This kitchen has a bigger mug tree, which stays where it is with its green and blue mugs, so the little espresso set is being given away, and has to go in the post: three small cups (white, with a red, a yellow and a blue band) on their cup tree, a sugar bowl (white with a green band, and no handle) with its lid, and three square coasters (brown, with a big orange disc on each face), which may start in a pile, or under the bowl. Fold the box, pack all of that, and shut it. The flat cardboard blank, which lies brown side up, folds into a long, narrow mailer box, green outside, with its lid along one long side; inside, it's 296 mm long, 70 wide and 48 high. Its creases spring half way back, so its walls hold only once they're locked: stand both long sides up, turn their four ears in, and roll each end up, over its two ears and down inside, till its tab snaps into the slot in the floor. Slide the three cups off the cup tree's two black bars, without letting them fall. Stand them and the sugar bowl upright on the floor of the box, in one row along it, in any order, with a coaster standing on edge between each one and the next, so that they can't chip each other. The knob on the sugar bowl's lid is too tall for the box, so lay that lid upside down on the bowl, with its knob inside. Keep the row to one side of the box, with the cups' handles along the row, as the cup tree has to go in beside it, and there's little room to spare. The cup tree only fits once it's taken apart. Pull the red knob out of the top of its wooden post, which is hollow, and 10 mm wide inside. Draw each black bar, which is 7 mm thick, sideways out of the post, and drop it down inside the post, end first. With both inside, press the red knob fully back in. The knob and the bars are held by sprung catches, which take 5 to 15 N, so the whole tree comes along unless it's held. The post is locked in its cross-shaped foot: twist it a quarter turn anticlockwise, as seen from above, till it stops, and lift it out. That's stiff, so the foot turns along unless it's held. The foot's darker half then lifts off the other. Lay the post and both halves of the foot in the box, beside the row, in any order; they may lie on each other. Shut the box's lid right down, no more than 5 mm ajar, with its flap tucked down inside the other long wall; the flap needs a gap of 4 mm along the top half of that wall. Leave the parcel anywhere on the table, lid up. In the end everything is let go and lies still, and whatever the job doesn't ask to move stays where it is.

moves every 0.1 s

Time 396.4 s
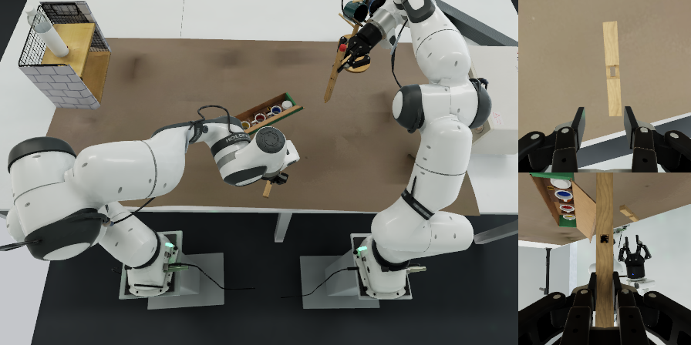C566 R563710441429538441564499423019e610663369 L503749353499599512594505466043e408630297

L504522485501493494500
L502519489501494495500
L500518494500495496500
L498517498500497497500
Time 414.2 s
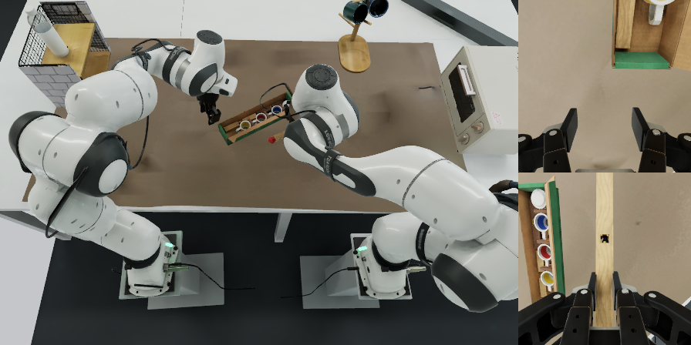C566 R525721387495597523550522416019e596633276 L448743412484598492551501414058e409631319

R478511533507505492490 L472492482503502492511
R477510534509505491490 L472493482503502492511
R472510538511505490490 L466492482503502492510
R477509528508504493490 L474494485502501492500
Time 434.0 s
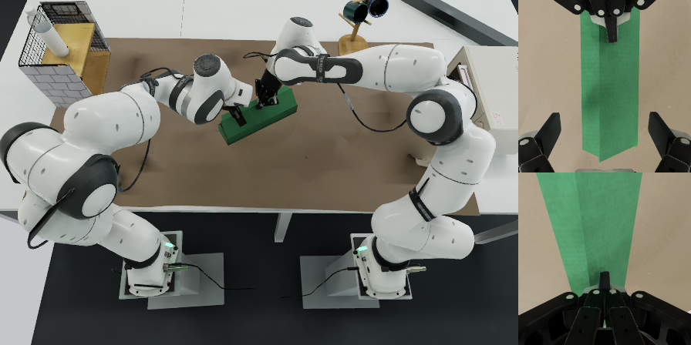C566 R497744425465591480549500413000e604651358 L477740416513596524550514414088e408630311

R502502497 L498502497
R502502497 L498501498
R502502498 L499500498
R502501499
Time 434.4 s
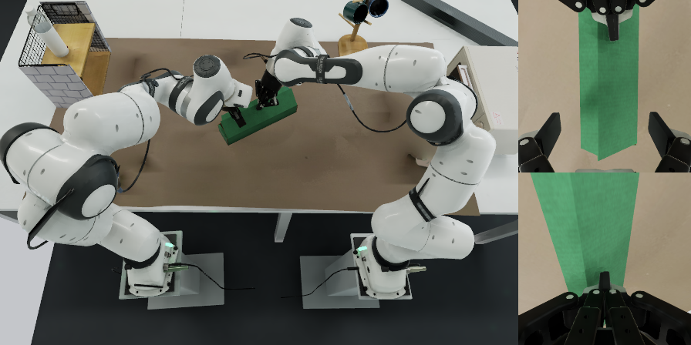C566 R497745424465592480549500413000e604651358 L477741415513596524550514414088e407630310

hold
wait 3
L500510500
L500519500
L501528501
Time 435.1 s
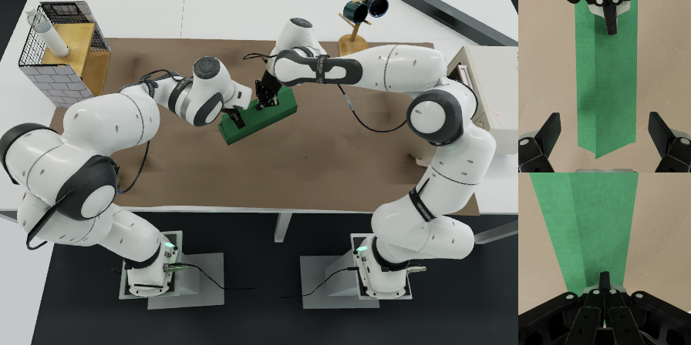C566 R498745424465592480549500413000e604651358 L476742414512597523549514414088e408630310

L503533504
L505536506501500498500
L506537507
L506534508
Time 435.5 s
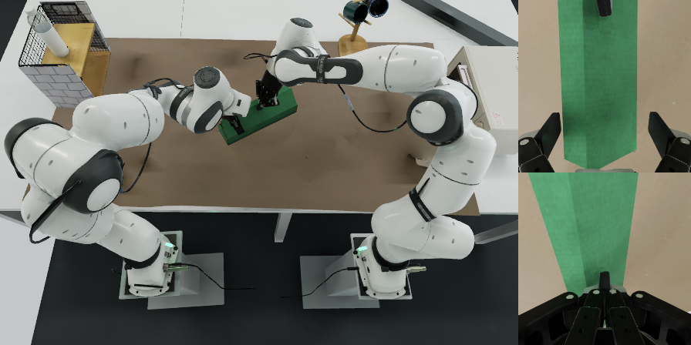C566 R498745424465592480549500413000e604651358 L475751413513597523549514414088e409631314

L505529508
L505525509
L505523509
L506517508
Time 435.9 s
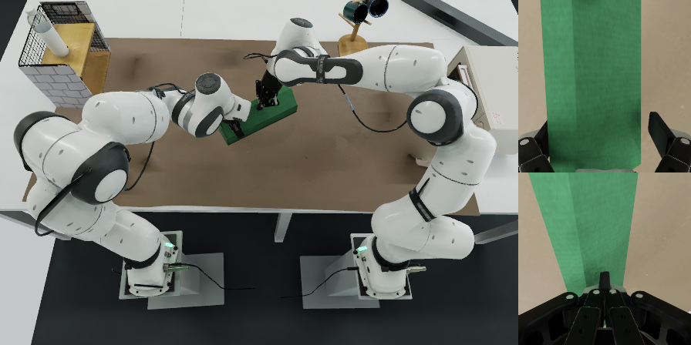C566 R498745424465592480549500413000e604651358 L475757414513597523548514413088e411631318

L506512507
R501498498 L506507505501499498491
R502497496 L507504503501499498491
R503496494 L507502502501499498483
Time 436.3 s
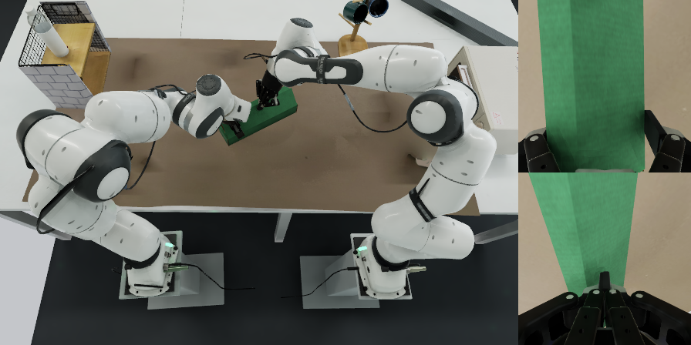C566 R498745424466592480549500413000e604651358 L475758414513597523548514413079e412632319

R503494492 L507502500501499499490
R502494493 L507501498501498499482
R500495495 L505502497500498499490
R498497496 L505503498500498499492
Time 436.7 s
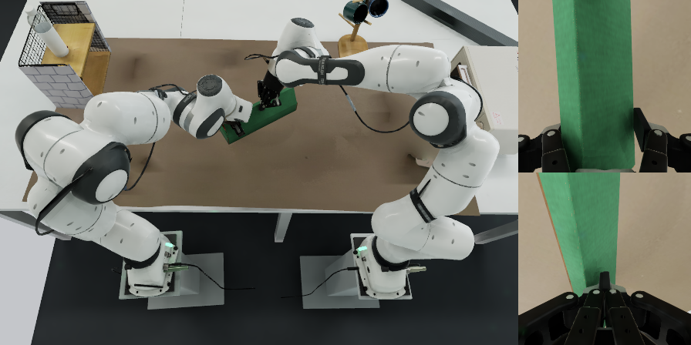C566 R500744423467592481550500413000e604649356 L477757413513596524548515413060e411632318

R497498497 L503505498
R496499498499500503500 L503505499
R496498498499501503500 L503505499
R496498499 L502506502500498499514
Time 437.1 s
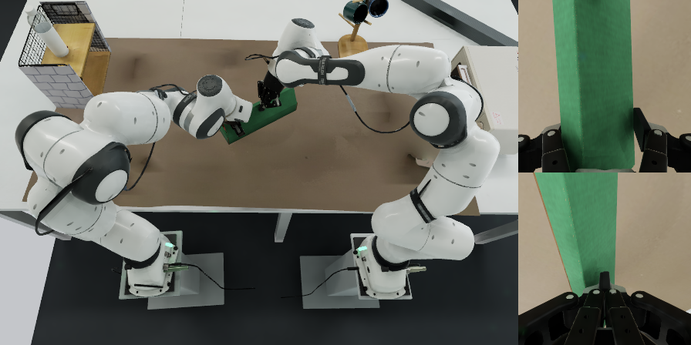C566 R500744422466592480549499413000e605649356 L477757413513596524548515413061e411632318

R497498499 L501508505500498499514
R498499500 L500509508500499499526
L499509512500499499513
R497503504 L500507510502499500512
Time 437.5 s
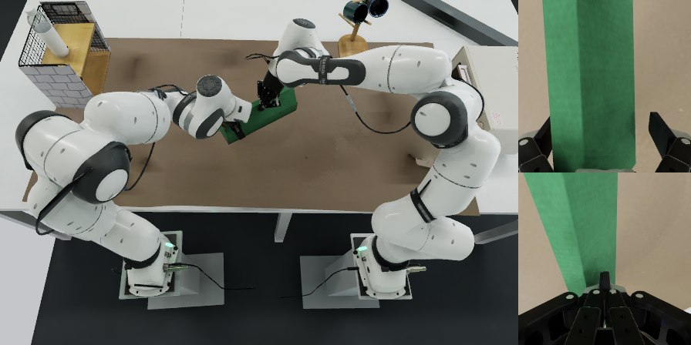C566 R499743422465592480548500412000e605648356 L476758413513596523548514414088e411632318

R495505507 L502505509504500501500
R494508510 L504502507505499501500
R492511512 L506500504506499501500
R492511512 L506501503504499500500
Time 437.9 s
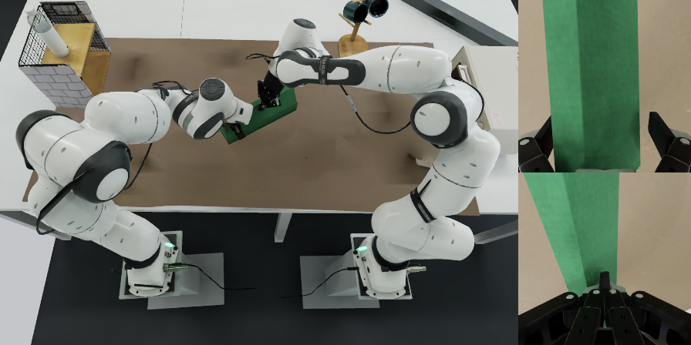C566 R499744423465592481548500412000e605649356 L475758414510596527548520414087e411632318

R490512513 L505500502504499500500
R489512514 L504498502505499500500
R489512515 L504498502505499500500
R489514515 L503498502503499499500
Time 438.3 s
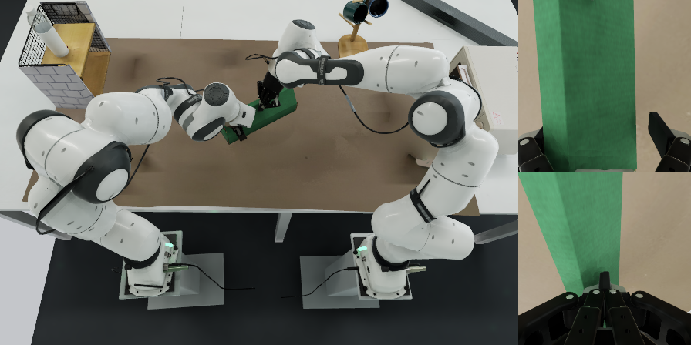C566 R499745423465592481548500412000e604649357 L476758414508595531547523415087e412632318

R489515516 L502498502
R489515516 L502497503
R490515515 L503497502
R491514514 L504497502
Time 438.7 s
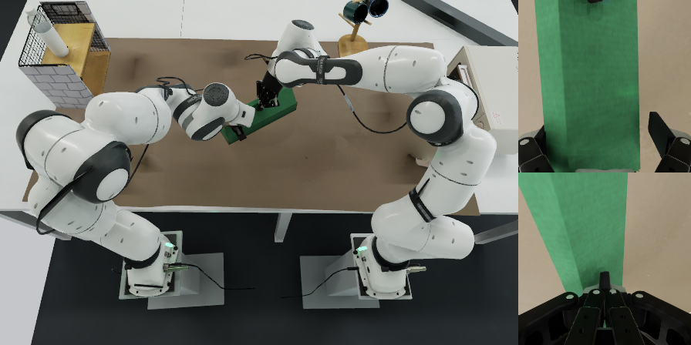C566 R498746424464591480547500412000e604650358 L476758414508595531548524416087e412632318

R491513513 L504498501
R492512513 L503499500
R492512513 L502499499
R492512512 L503499499
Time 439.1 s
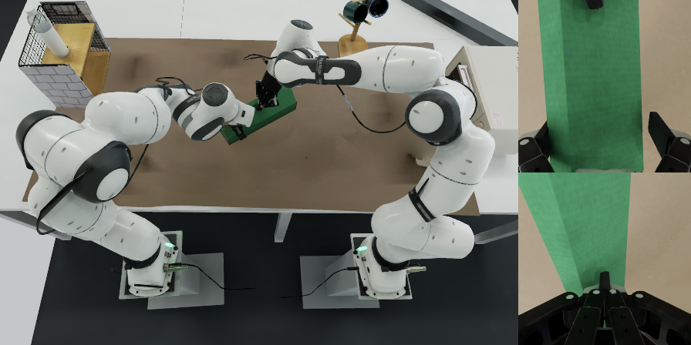C566 R497746425465592481548500412000e603651358 L476757415509594532548524416087e412632318

R493511511 L503499498
R494511510 L503499498
R494510510 L504499498
R494510510 L504499498
R495506507500497500500 L502502501499498499500
R497503505500496500500 L501504504497495498500
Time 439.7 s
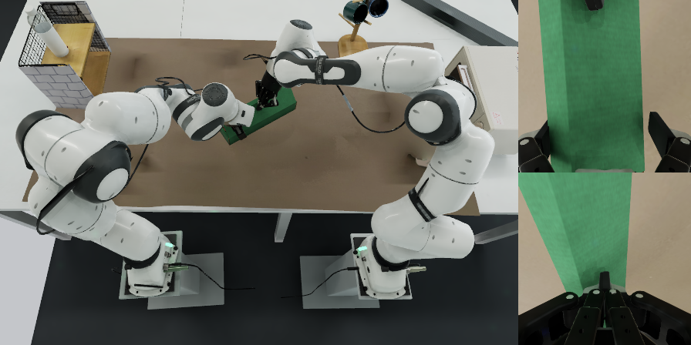C566 R497746425465592481548500413000e603651359 L476757415509594532549524416088e411632318

R498499503500495500500 L501504503497496498494
R500495501499494500500 L501503502497496498494
R500495501499495500500 L502503501497497499488
R499496501499497500500 L502502500497498499493
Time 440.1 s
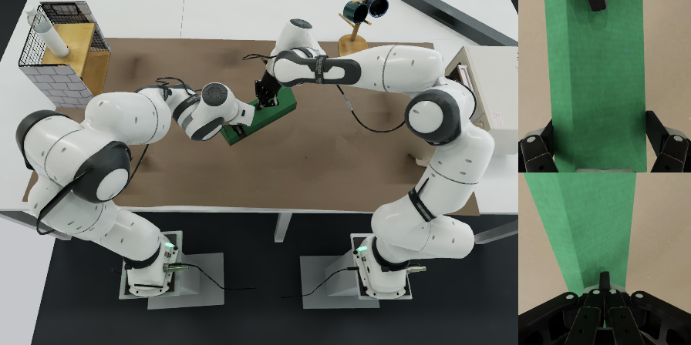C566 R497746425465592480552501414000e603651358 L476757415509594532551523417079e411632318

R500497501 L502502498497498499485
R500499502 L502504496496498499491
R501500502 L503504494495498498482
R501501504 L503504493494499498490
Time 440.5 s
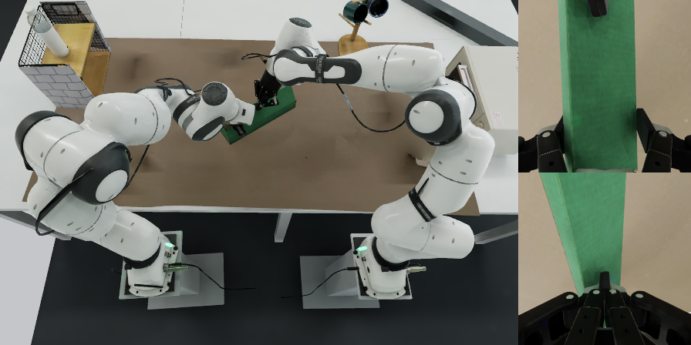C566 R497745424465591480552501415000e603651358 L477756414510594532553522418066e411632318

R501501504 L502505493495500499491
R501502504 L500505495495502500500
R500502504 L500505495496502501500
R500501504 L500505495496502501500
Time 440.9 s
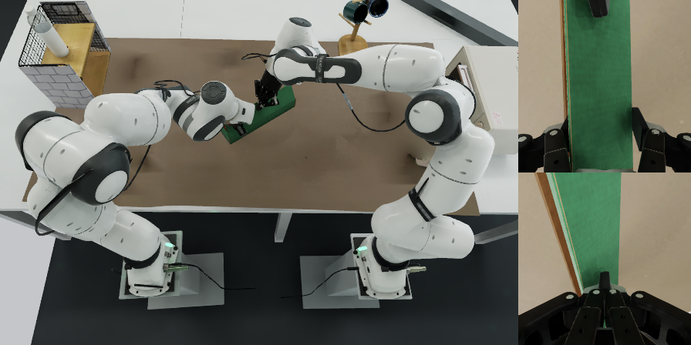C566 R497745424466592479553500415000e603651359 L478756414512595530554520418057e411631318

R499501504 L500505495496502501500
R499501504 L500505495496502501500
R499501504 L498507498496502501515
R499501504 L497508501496501501515
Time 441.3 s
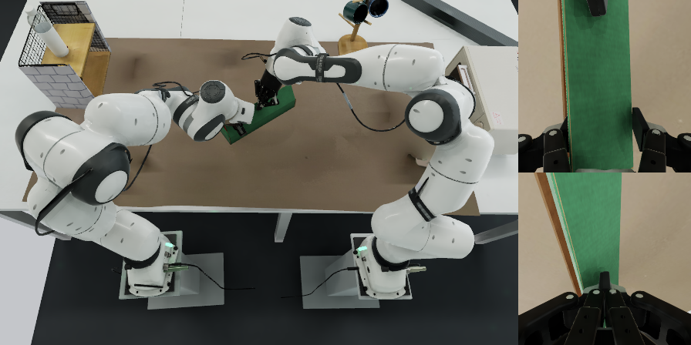C566 R497745424466591478553500415000e603652359 L478756414512595529554518418058e411631318

R499501504 L496508503496501501514
R499501503 L496508508496500500517
R498501503 L495508511496500499516
R498500502 L495509513497500499514
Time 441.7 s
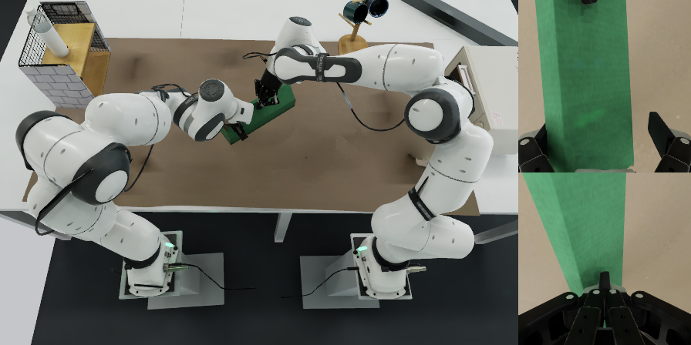C566 R497746426466591479553500415000e604653360 L477758413513596526553516417088e412632318

R498500501 L496507514
R497500500 L497506513
R497500499 L498505513
R497500499 L499504513
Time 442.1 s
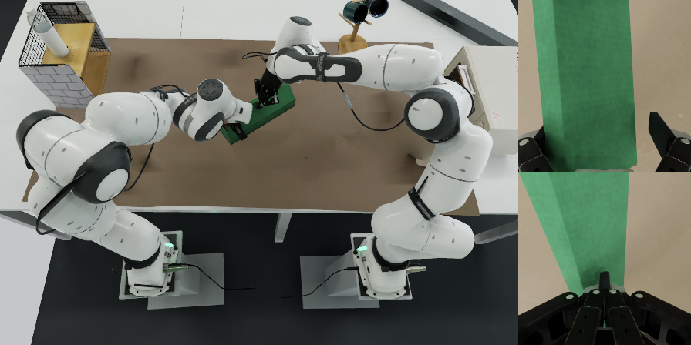C566 R497746426465591478553500415000e604653361 L476758413513596525553515417088e412632319

R498499499 L499504513
R498499499 L499504513
R497499498 L500503512
R497499498 L501503509
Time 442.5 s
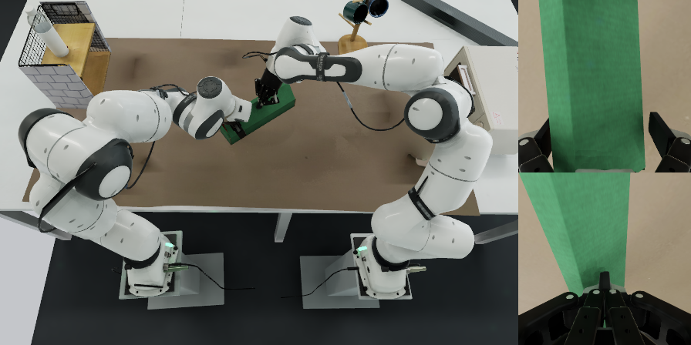C566 R497746427465591479553500415000e604653361 L476759415513596525553514417088e412632320

R497499498 L502502505
R498499498 L502500502
R498500498
L500498498
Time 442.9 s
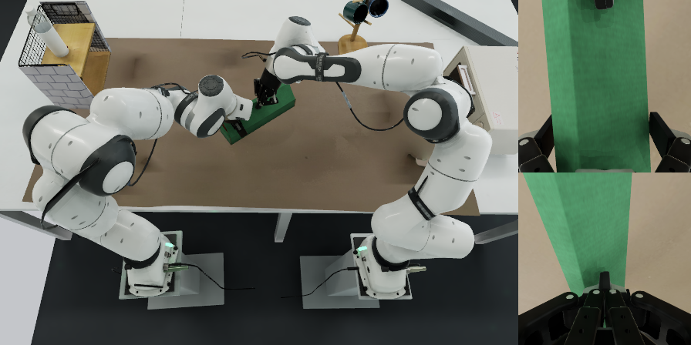C566 R496746426465591478554501416000e603653361 L477760416513596524553514416088e413633322

L499498498
L498498498
L498498498
L498498498
L498498498
L498498498
L498498498
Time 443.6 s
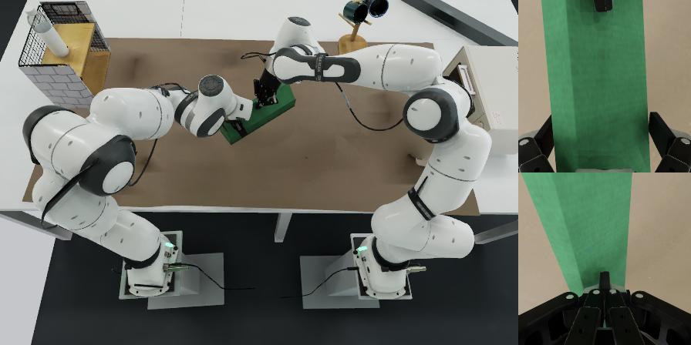C566 R496746426465591478553500415000e603654361 L477760416513596524553514416088e413633322

L498498498
L498499498
L498499498
L498500497
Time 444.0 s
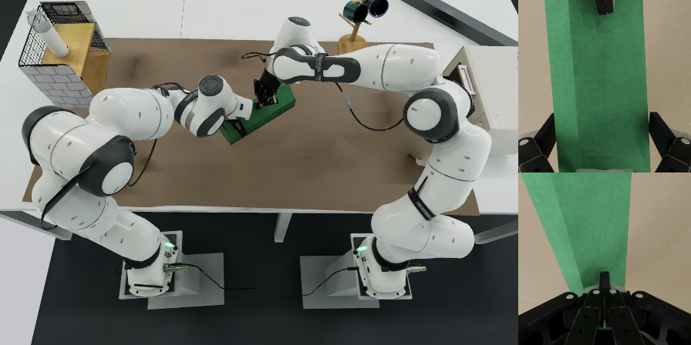C566 R496746426465591478553500415000e603654361 L477759417513596525553514417088e413632322

L498501497
L498501498
L498501498
L499500499
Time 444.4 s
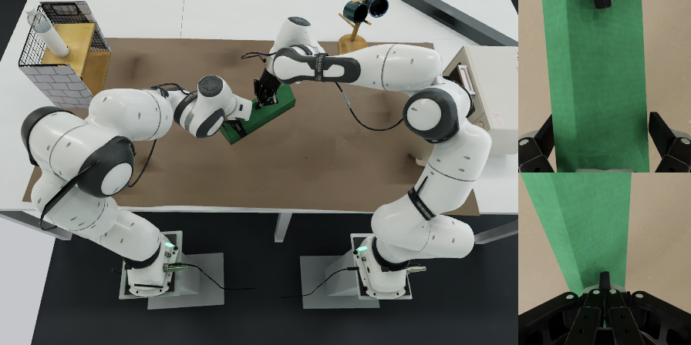C566 R496746426465591478553500415000e603654361 L476759416513596525553514417088e413632321

hold
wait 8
R500500500499498500500 L500500501499498500500
R499500502499496500500 L500500501499497500500
R498501503499494500500 L500500502500495500500
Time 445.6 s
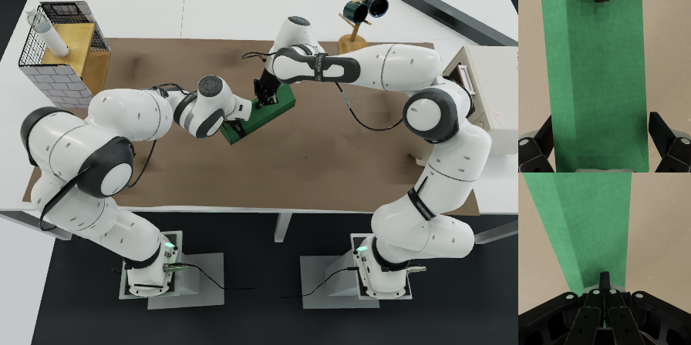C566 R497746426466592479553500415000e603653361 L476760415513596524553514417088e412632321

R496501505500493500500 L500499503500493500500
R495504507500493500500 L501499503500494500500
R494508509500494501500 L501499503500496501500
R494512511499495501500 L501499503501497501500
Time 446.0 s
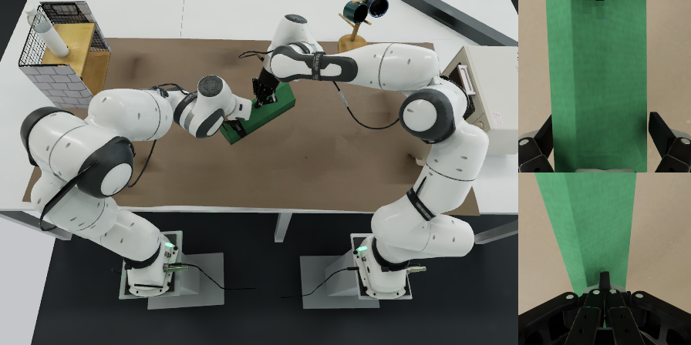C566 R496745427468592478555500417000e601654361 L475760415512596524557513419088e412632321

R493515511499495501500 L501499504
R493515511499495502500 L501498504
R494513510499496502500 L502498504
R495511508499496502500 L502499503
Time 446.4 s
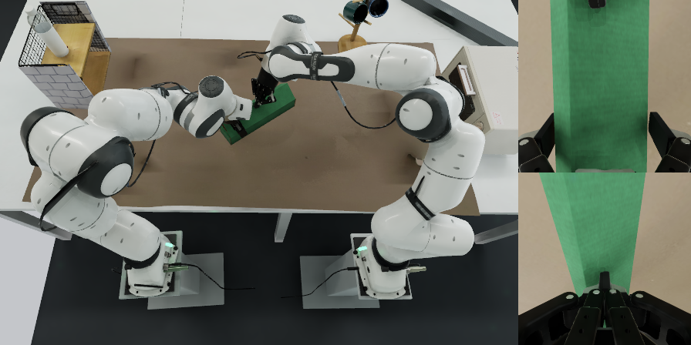C566 R495747428468592478555499417000e600655362 L476759416511596525558514420088e412632321

R496509507499496502500 L502497501503500503494
R497508506500496502500 L502495499506500505494
R497508506500496502500 L502496498505500504494
R497508505499496502500 L503496496504500503500
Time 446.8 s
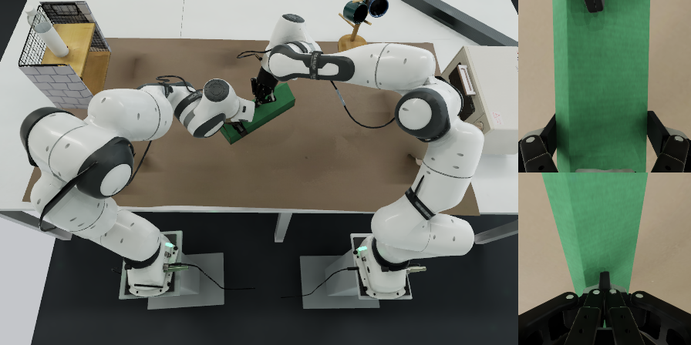C566 R495747429468592477557499418000e600656363 L475759416507595529558520421082e412632321

R497509505499498502500 L504496495503501502500
R497509504 L504495494503501502491
R497509504 L505495493503501502491
R497510504 L505495493502502501492
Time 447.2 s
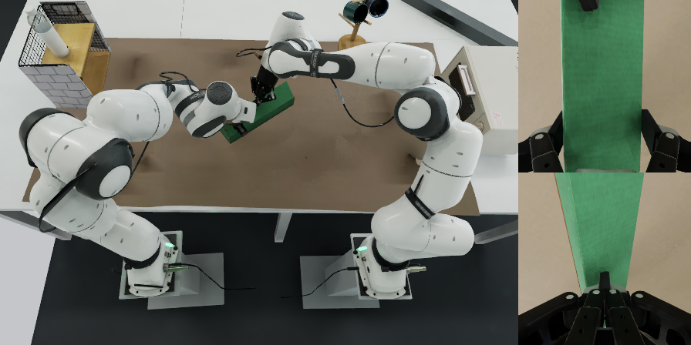C566 R495746429468592476558499419000e600657364 L475758416505595532558523422073e412632320

R498513502 L505497493
R498512502 L504498494
R497509502 L504499494
R498505501 L504499494
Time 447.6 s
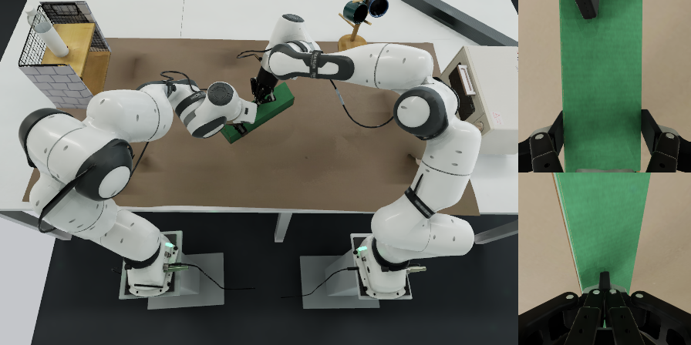C566 R494749430467591476558499419000e600659365 L476757416505594533558524422073e412632320

R499502500 L503499494
L503499495
R499498500 L501500495
R500497500 L501501496
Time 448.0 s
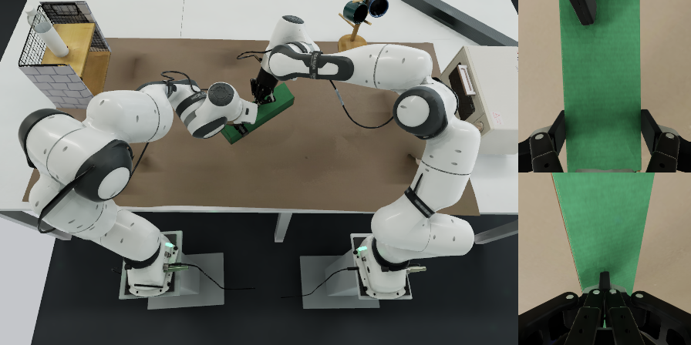C566 R494750430467591476558499419000e600659366 L476757416505594533557524422073e412632319

R500497500 L501501496
R498498501501498500500 L500501497500499500500
R497498503501496500500 L499501499500497500500
R497498503501497500500 L499501499500497500493
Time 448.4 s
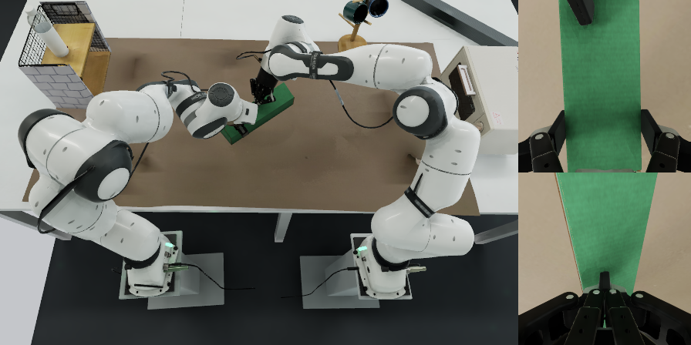C566 R494750430467591476559500420000e600660366 L477757415505594533557524422074e412632319

R497498503 L499501499500497500493
R498498502 L499501500500498500493
R499499502 L499501500
hold
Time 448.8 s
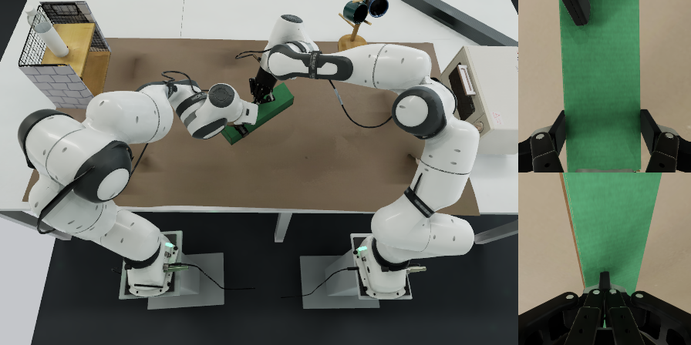C566 R493749430467591476560501420000e600660366 L477757415505594533558525422073e412632319

hold
hold
hold
hold
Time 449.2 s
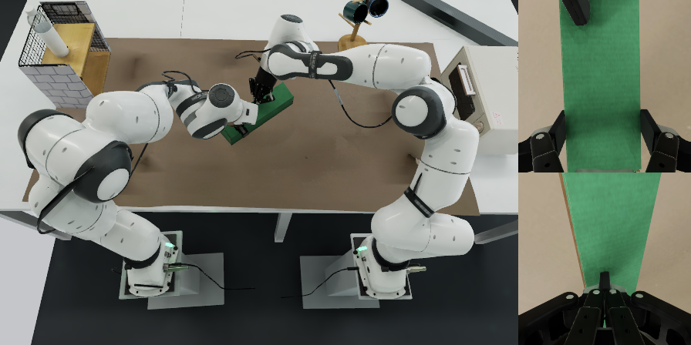C566 R493749430467591476560501420000e600660366 L477757415504594533559525423073e412632319

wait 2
R500502501 L499503500497500498490
R500504501 L499504500494500495490
R500507502 L499506500491500493490
R500508503 L499507501489501492490
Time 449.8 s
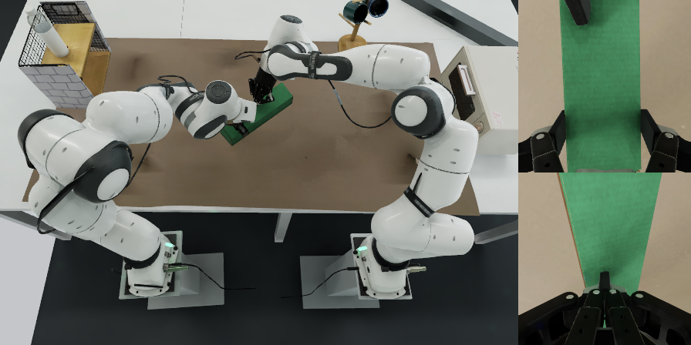C566 R493750430467591476560500420000e599661367 L477757414507595530561519423073e412632319

R500509504 L499507503489502492490
R500510505 L498507504489502492490
R501508505 L499506505492503495490
R502506505 L500505506495503497490
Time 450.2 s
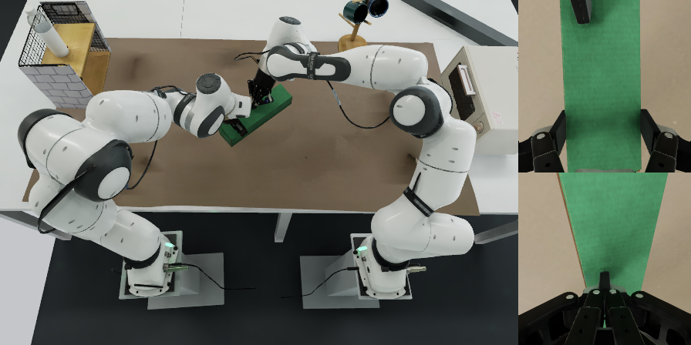C566 R492752430467591475561500421000e599662368 L476758413515597520563507423072e412632319

R503505505 L500504507497503499490
R503505504 L501504507498503499490
R503505504 L501504507498503499490
R503505504 L501504507498503499490
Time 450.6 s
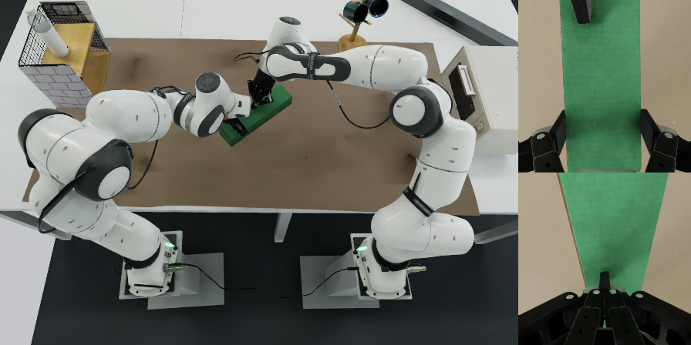C566 R492752430467591475561500421000e599662368 L476758413515597519563506423072e412632320

R503505504 L501504507498503499490
R503504504 L501503507499503500490
R504504503 L501503506500503500490
R504504502 L503503504
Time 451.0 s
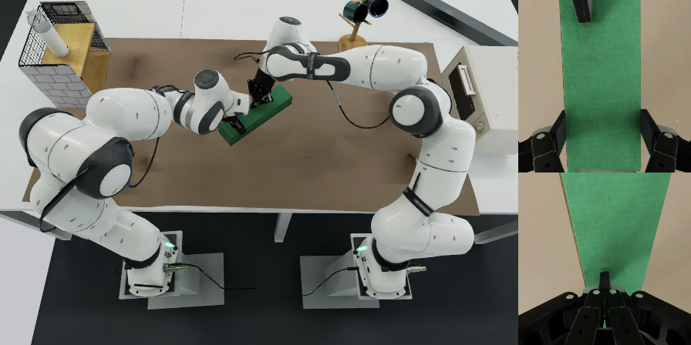C566 R492752431467591475560501420000e599662368 L476759414515597518562504421072e412632320

R504504501 L503503503
R504504501 L503503502
R504504500 L503503502
R503506501500499498500 L503503503501500499514
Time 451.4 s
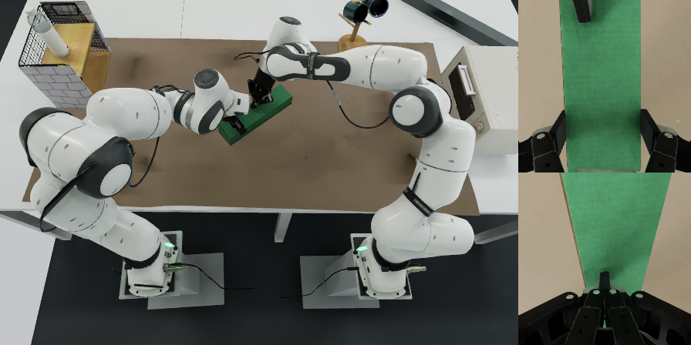C566 R492752431467591476560501420000e599663368 L476759414515597517562504421072e412632321

R502507502500498498500 L503503503501499499505
R502509502500497498500 L503502504501499500516
R500509502499497499500 L503501505501498499506
R500506501 L502491502501498500511
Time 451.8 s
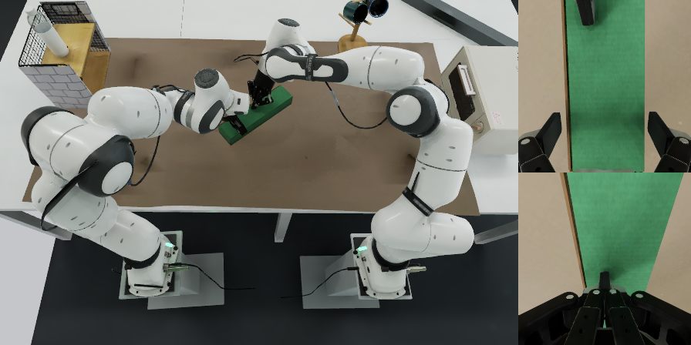C566 R492754432468591475562501421000e598664369 L475760415515597517562504422087e412632321

R501506500 L500480500
R501508499 L493466494
R502510499 L486457487
R502512499 L476452479
